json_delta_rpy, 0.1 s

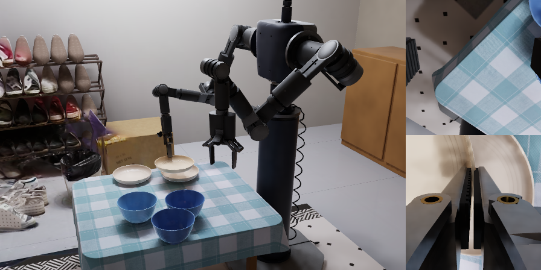R 455 -286 101, 3 38 -92, -3 -92 -38, 2. L 458 412 331, -4 -1 -100, 67 -74 -2, 74. Camera 997 1671 944, -33 -88 -34, -94 35 0

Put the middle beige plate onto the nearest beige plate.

{"right": {"position": {"x": -7.0, "y": -9.9, "z": -6.1}, "rotation": {"roll": -0.2, "pitch": 0.1, "yaw": 0.0}, "grip": 0.00}}
